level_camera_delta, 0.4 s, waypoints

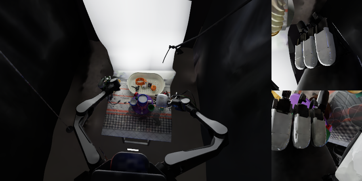R 219 1093 547, 0 100 1, 93 0 -38, 62, tips 33 116 73, 36 29 79, 22 74 7, 37 72 -7, 50 71 -23. L -179 1097 686, 42 81 40, -89 28 36, 78, tips 20 -123 81, 20 -19 83, 19 -76 9, 34 -74 0, 49 -77 -18. Camera 1162, 1 86 52, 100 -1 0

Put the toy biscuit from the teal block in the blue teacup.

R497536499499500500507t500500500i500500500 L500500500500500500497t500500500i500500500
